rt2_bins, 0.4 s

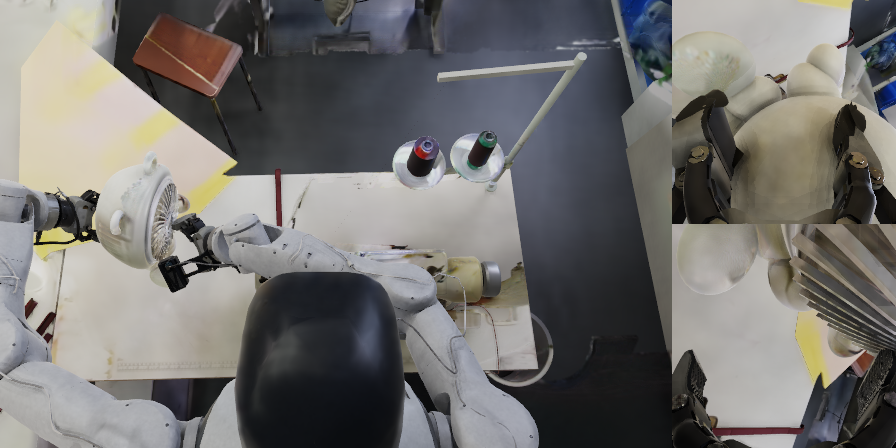R 408 300 199, 19 68 -71, 77 35 54, 120. L 470 463 221, 19 -53 -83, 89 -27 38, 73. Camera 62 -28 1394, 31 0 -95, -2 -100 0

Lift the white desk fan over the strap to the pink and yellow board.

0 106 133 125 132 134 111 1 118 127 126 132 131 109 103
